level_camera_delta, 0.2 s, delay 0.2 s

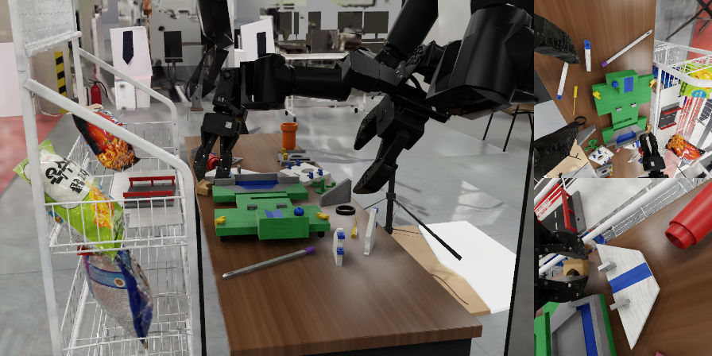R -140 404 1309, -22 93 -29, 96 15 -25, 28. L 146 275 945, -42 77 49, 10 -49 86, 92. Camera 438, 0 29 96, 100 0 0

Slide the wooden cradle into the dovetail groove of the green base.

R534449489507485517481 L500500500500500500500
